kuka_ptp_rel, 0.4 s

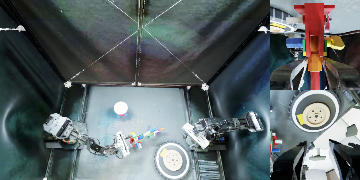R joints 6 -42 30 16 91 150, -82 -295 269, -28 14 -95, -76 -63 13, 42. L joints -24 6 38 102 45 49, -41 5 159, 39 -85 -37, 91 42 -1, 26. Camera -213 27 1238, 44 -1 -90, 1 -100 2

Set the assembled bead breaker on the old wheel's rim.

R: GRIP(41.8)
L: PTP_REL {A1 14.34, A2 -3.62, A3 6.73, A4 40.99, A5 -13.01, A6 -24.30}
L: GRIP(0.0)
